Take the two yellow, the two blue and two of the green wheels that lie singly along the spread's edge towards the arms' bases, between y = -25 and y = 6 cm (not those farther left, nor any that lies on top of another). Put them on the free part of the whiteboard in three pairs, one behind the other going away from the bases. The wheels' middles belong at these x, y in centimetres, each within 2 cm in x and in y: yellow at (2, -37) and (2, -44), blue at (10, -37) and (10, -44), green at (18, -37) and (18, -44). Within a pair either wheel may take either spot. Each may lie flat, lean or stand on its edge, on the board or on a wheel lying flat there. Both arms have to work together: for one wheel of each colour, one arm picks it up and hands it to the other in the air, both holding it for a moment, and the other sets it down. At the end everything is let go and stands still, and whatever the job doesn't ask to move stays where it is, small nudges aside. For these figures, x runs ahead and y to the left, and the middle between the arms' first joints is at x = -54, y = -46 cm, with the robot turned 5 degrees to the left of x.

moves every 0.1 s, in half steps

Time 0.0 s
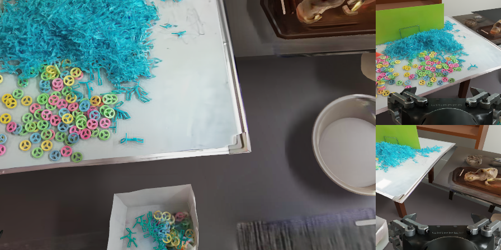C570 R615733307455559567584502555104e629702166 L401730280523556580595506469104e413695140

R490504504504496499460 L500506508500500500460
R480508508509490495460 L498514516499502501460
R473510509510488493460e506474497 L499518520499504501460e473464512
R471510510510488493460e509468497 L497518520499502501462e471456513
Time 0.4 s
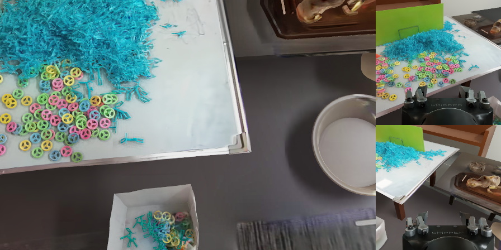C570 R611734309453556568580495560058e630701166 L401732284523556580594507468057e410692142

R472514505507488496460 L497522514496502501474
R473512506507490496471 L498520516497504500486
R473510509509490495486 L498520518499504501500
R470508512510488493500 L495520518497504503500e472468520
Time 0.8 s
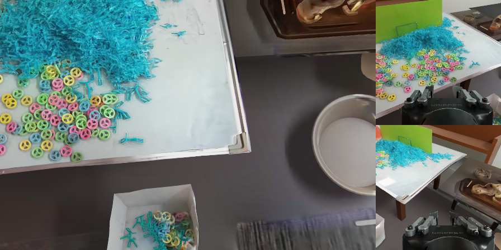C570 R606736311450554567575488565023e631699166 L400736287525557578593507465038e405688145

R471510510510488493500 L498518518497504503500e470462523
R473508509510488496500 L497520517496504504500
R473508509510488496500 L497518517497504503500
R474510510510488493500 L497520517497506503500
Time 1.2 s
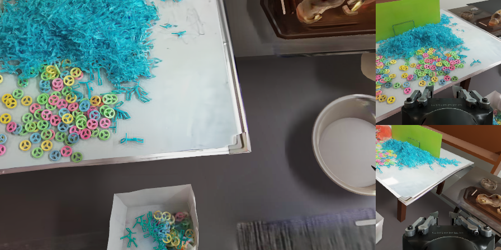C570 R601738313446551567568480571023e632700168 L400739291526559576592508462038e400684150

R474510510510490493500 L495522518496506501500
R473510509510488496500 L498520518496506501500e472480529
R473508509510488496500 L497518517497504503500e476478528
R477510511509490495500 L495518515496504504500
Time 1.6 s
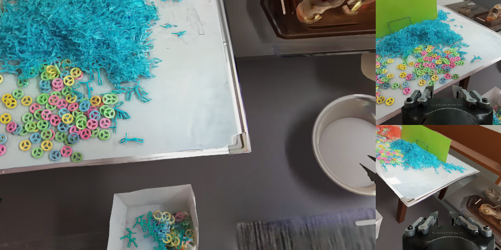C570 R595739315442549566561472574023e634701171 L400743295528562574590509458038e395681155

R477510511509490495500 L497518517496506504500
R474510510509488495500 L497518520496508504500
R474510510510488493500 L497518520496508504500
R477508511510490496500 L497520517496506504500
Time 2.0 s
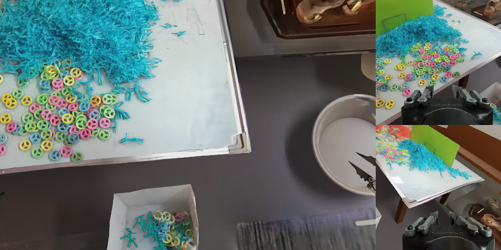C570 R590741317439547564553464577023e636702174 L399746298530564571588510454038e390680161

R477508511510490496500 L498520516497506503500
R477510511510490493500 L498520516497506503500
R474510510509490495500 L495520515494508503500
R474510510510488496500 L498518516494508503500
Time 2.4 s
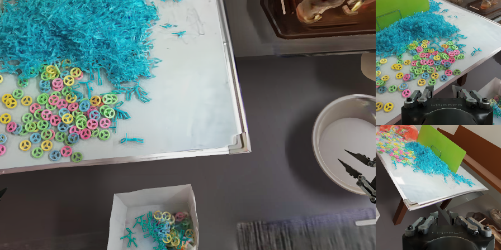C570 R585742319436545563547458578023e638702177 L399749301532566568586511450038e387680166

R477510511510488496500 L495516515496506504500
R480510511509490495500 L497516514496506504500
R477510511510490493500 L497516517496506504500
R474510510510490493500 L497516517496508504500
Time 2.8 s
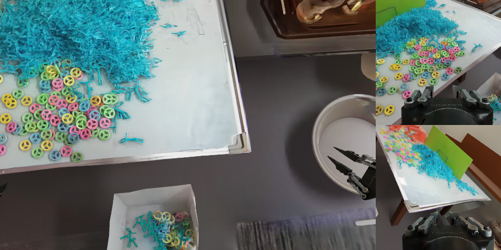C570 R580744322433543561538450578023e640702181 L398752305533569565583511446038e384680172

R474510510509488495500 L497516514496508504500
R476508509509488495500 L495516515497506503500
R480510511510490496500 L497514514497506503500
R477510511510490496500 L498516513496506504500
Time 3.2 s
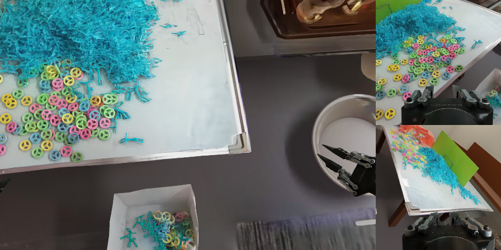C570 R574746324429541558529442576023e643702187 L398755308534572561580512441038e381679179

R477512511509490495500 L498516513496508504500
R474510510510488493500 L497516514496508504500
R477510511510490493500 L494516514496506504500
R477510511509490495500 L497516514496506504500
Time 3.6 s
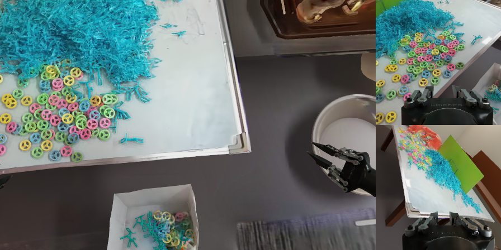C570 R569748326427541555520436574023e646702193 L397758311535574557576513436038e379679185

R476510509510488496500 L498514513496506504500
R476510512511488495500 L498514513496508501500
R477512511509490495500 L497514514496508501500
R477510511509490495500 L494516514496506504500
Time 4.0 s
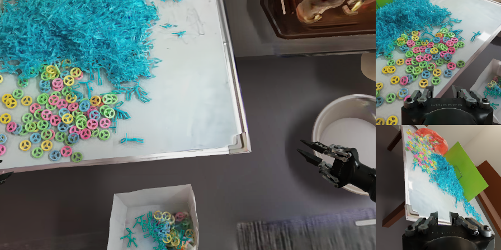C570 R563749328424539552512430570023e648701200 L397760314537576553573512432038e377679191

R477510511509490495500e516484540 L497516511496506504500
R477510511510488493500e516482543 L498514510496506504500
R476512509510488493500 L497514511496506504500
R477512511509488495500 L498516513496508504500
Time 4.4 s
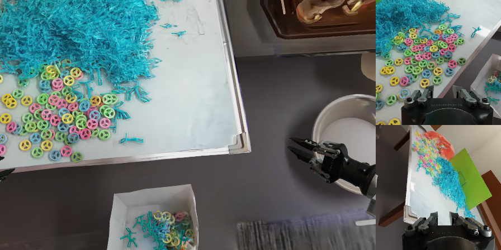C570 R558751330422539548503425566023e651698208 L397763316537579549569512429038e376679196

R477510511509490495500 L497514511496508504500
R478510512509490495500 L497514511496506504500
R476510509509488495500 L497514511496506504500
R477512511510488493500 L498516510496506504500
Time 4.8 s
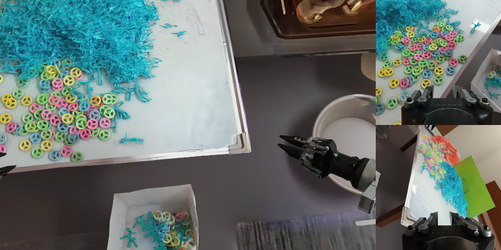C570 R552753332419539544495420560023e653694218 L397765319537581545565512425038e375679202

R477512511510490493500 L497516511496506504500
R478512509509490495500 L498514510496508501500
R478510509509490495500 L497514511496508501500
R478508512510488493500 L494516511496506504500
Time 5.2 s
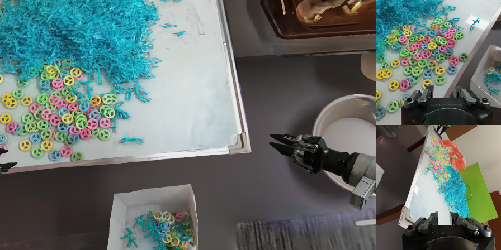C570 R548755333418540540486417554023e653693226 L396767321538583541561511422038e375680208

R474506513511488495500 L497514511496506504500
R474504516511490495500 L498514510496506504500
R477506513510490496500 L495514510496506504500
R477506513510490496500 L497514508496508504500
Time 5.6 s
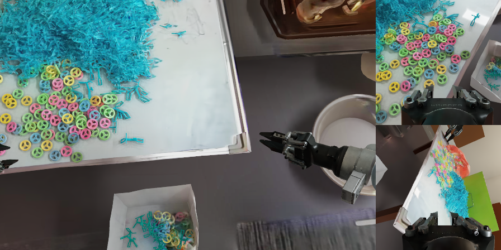C570 R542756335416541536478414546023e650706227 L396769323537585538557511419038e375680213

R477508513510490496500 L497514508496508504500
R474506513510490496500 L497514511496506504500
R475508515511490495500 L497514511496506504500
R477508513509490495500 L498514510496506504500
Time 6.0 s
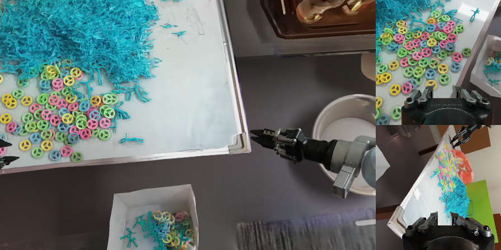C570 R537758337415541534472412539023e646714230 L396771325537587534553511416038e375680218

R476508512509490495500e488520528 L497514508494506503500
R476508512511488495500e488516531 L497514508494508503500
R474508510511488495500 L495514510496508504500
R475508515509490495500 L495514510496506504500
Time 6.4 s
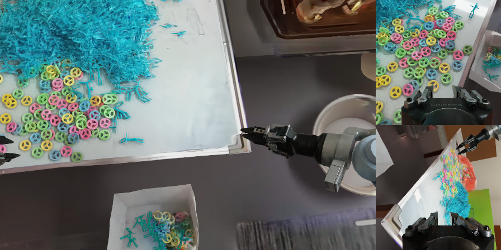C570 R531760339414543529465411529023e643719236 L395773328536589529548509413038e376680225

R476508512509490495500 L497514508496506504500
R478508512510490496500 L497514508496506504500
R477510511509490495500e492500532 L497512508496506504500
R478508512507490496500e496492537 L497512508497506503500
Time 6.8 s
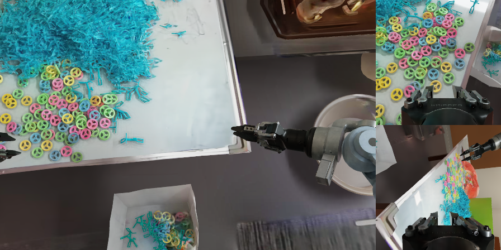C570 R526761341414544525460411520023e640723241 L395775330535590525544508411038e377681230

R483506511509492495500 L496510507497506503500
R484508509507492496500 L496512504496506504500
R483506505506492497500 L497510506497504503500
R488504508504496499500e501484524 L498508504
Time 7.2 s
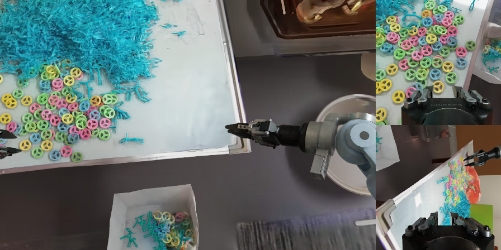C570 R523762342414545523457411513023e638724246 L394777331535591523541507409038e378681234

R490504507504496499500e505476526 L499508501497502503500
R493508507504494496500 L499508501497504503500
R490506507504496496500 L500506503
R489504505503496497500 L497506503499502501500
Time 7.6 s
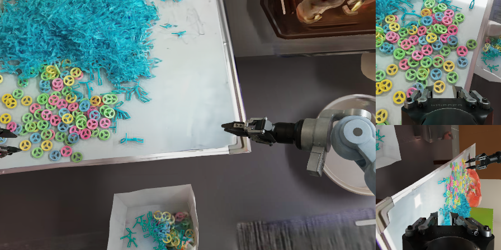C570 R521763343414546521455411509023e638721250 L394778332534592521539507408038e379681236

R490504504503496497500e504482521 L499506501496504501500
R493504504504496499500e505474523 L499506501
R497506506504496496500 L497506503
R494506505 L497506500499502501500
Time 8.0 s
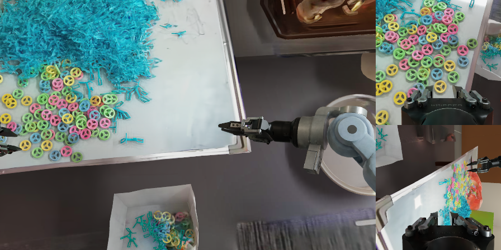C570 R519764344414547520453412506023e638719253 L394778333534592520538506408038e380681238

R491502505503496497500 L499506501
R491504503e501484518 L499506501499504501500
R493504504504496499500e504478521 L499508501
R494506505 L499508501497502503500
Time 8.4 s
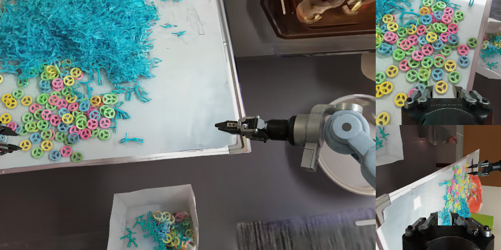C570 R517764344414548519452412502023e638717256 L394779334534592518536505407038e380681240

R494506505503498497500 L499506501
R491504505503496497500 L499504501499502501500
R496502504e501480518 L497504500
Re504478513 L499504499
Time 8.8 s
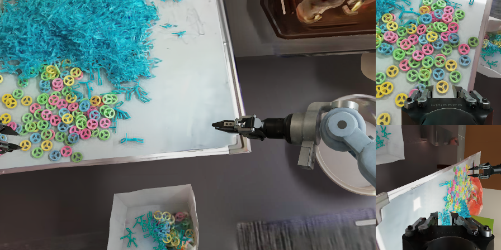C570 R515765344414548517451413500023e637716258 L394779334533593518535505407038e381681241

R503502503 L500504497
L500504497e503492506
Le503492506
hold
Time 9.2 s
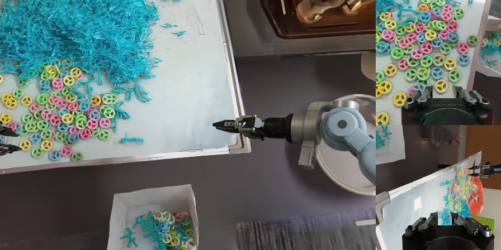C570 R516765345414549518451413500023e638715259 L394780333533593517535505406038e381680241

hold
hold
hold
L501508501
L503514503
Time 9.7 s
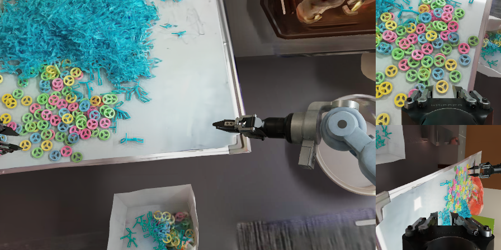C570 R516765345414549518451413500023e638715259 L394781334533593517535505406038e381681242

L503518503
L503518500
L503516500
L501514499
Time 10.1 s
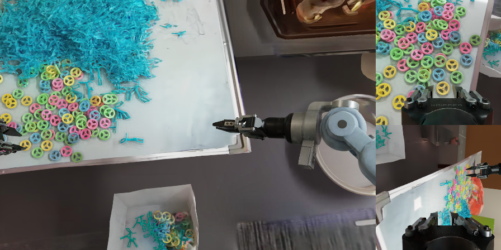C570 R516765345414549518451413500023e638715259 L395783335533593517535505406038e381682243

L500514500
L500512500
L501508499
L501508499
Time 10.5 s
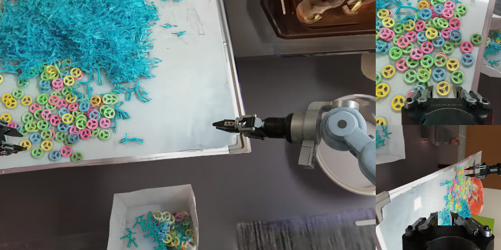C570 R516765345414549518451413500023e638715259 L395785335533593517535505406038e382682244

L501510499
L500512497
L499512499
L499512499
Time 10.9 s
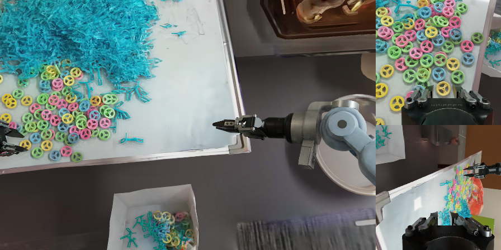C570 R516765345414549518451413500023e638715259 L395787335533593517535505406038e382683244

L499512499
L499510499
L499508499e503492509
L500506497e503492509
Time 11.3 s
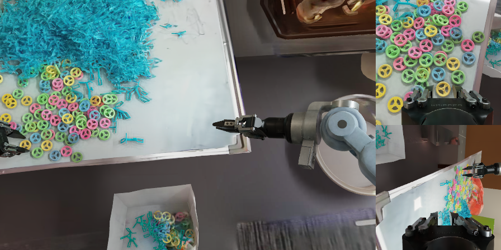C570 R516765345414549518451413500023e638715259 L395789335533593517535505406038e382683245

L496504498
L499506499
L499508499
L499506499
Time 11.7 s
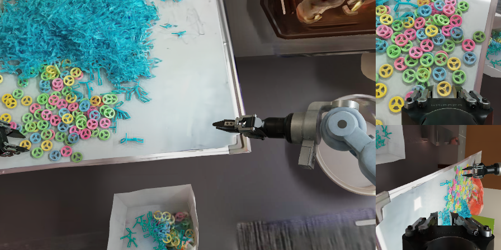C570 R516765345414549518451413500023e638715259 L395789335533593518535505406038e382682245

L499506496
L499506496
L499506496
L499506496
L499506496
L499506496
L499506496
L499506496
L499506496
L499506496
L499506496
L499506496
L499502496
L499498496
L499500496499502501482
L499500496499502501482
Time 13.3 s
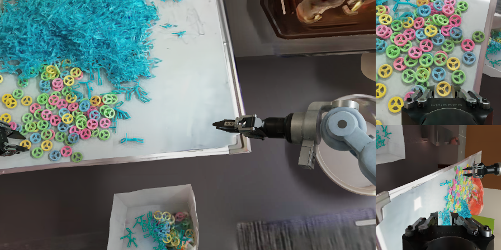C570 R516765345414549518451413500023e638715259 L395789335533593517534505406030e382682245

L499500499499500501487
L497500500500500500494
L497500500500500500494
L499500499500500500494
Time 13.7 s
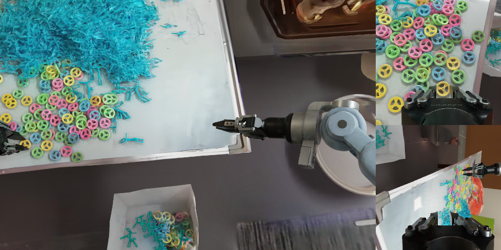C570 R516765345414549518451413500023e638715259 L395789335533593517534505406026e382682245

L499488499500500500504
L499476499
L500466503
L501464504
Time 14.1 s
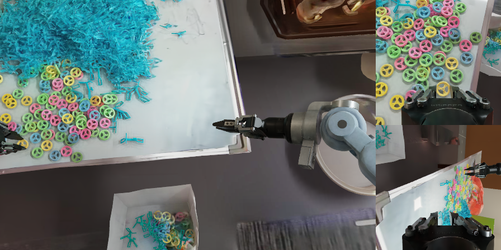C570 R516765345414549518451413500023e638715259 L395786334533593516534504406026e382681245

L504464504
L503466503
L503476506
L503488506
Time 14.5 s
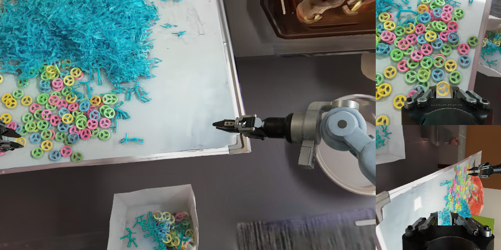C570 R516765345414549518451413500023e638715259 L395781334533593516534504406026e381679243

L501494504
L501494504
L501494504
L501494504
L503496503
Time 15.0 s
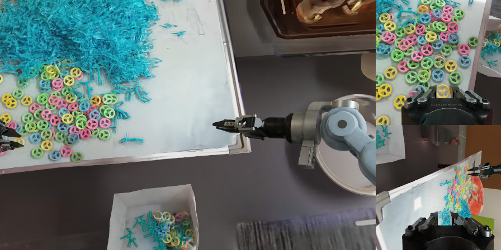C570 R516765345414549518451413500023e638715259 L395780334533593517534505406024e381679243

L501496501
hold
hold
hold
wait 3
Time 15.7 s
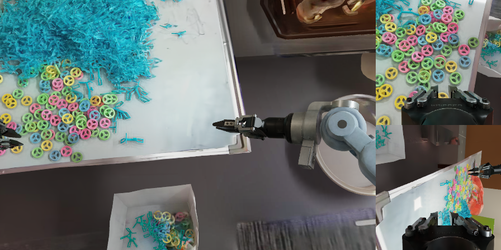C570 R516765345414549518451413500023e638715259 L395780335533593517534505406020e381679243

L494502500500500500517
L490502498500500500517
L489502497500498500512
L490504495
